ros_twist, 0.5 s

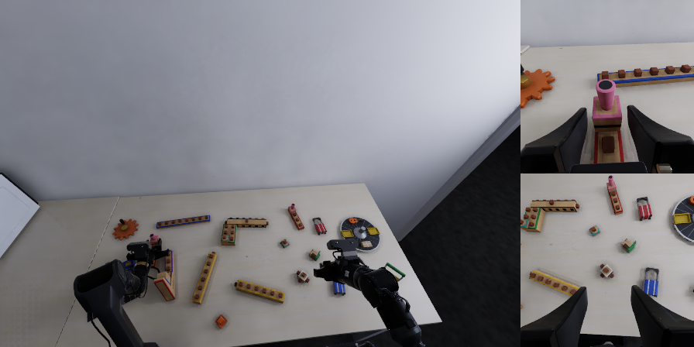R 223 -241 269, 51 14 -85, 8 -99 -12, 48. L 429 443 44, 93 8 -37, 9 -100 0, 46. Camera -40 7 971, 69 -4 -72, -3 -100 2

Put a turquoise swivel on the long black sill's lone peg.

right_twist: {linear: {x: 0.041, y: 0.019, z: -0.010}, angular: {x: -0.04, y: 0.04, z: 0.09}}
right_gripper: {position: 0.049}
left_twist: {linear: {x: -0.047, y: -0.003, z: 0.017}, angular: {x: 0.02, y: 0.02, z: 0.00}}
left_gripper: {position: 0.047}
